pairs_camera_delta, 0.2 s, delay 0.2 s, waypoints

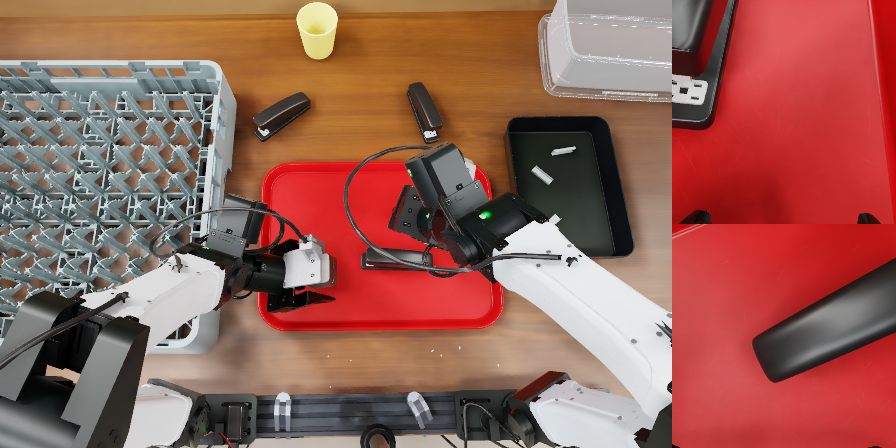R 125 -13 717, -14 -9 99, 92 34 17, 58. L -16 96 739, 80 22 56, 3 92 -39, 47. Camera 785, 0 -31 -95

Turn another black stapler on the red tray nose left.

R: position x=+15 y=-31 z=+0 rotation rx=-3.5 ry=+8.8 rz=+21.6 grip=+1 | L: position x=+9 y=-1 z=-23 rotation rx=+2.4 ry=+8.0 rz=+0.3 grip=+1
